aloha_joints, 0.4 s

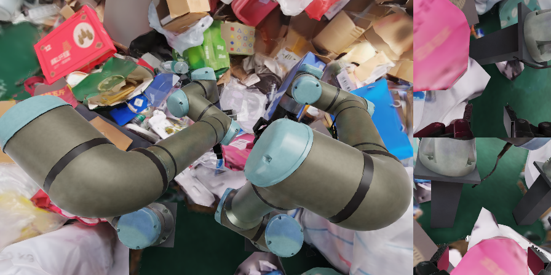R joints 65 -78 117 -82 -88 -20, 300 -194 389, -65 34 -68, 20 94 28, 88. L joints 53 -78 122 -107 -126 -124, 270 -24 377, -65 -24 -72, -74 -2 68, 38. Camera 62 18 1253, 29 1 -96, 5 -100 0
[0.917, -1.357, 2.130, -1.873, -2.197, -2.172, 0.43, 1.140, -1.361, 2.040, -1.438, -1.542, -0.343, 1.00]

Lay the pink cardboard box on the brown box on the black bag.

[0.944, -1.269, 2.105, -1.943, -2.178, -2.199, 0.43, 1.140, -1.252, 1.986, -1.490, -1.554, -0.372, 1.00]
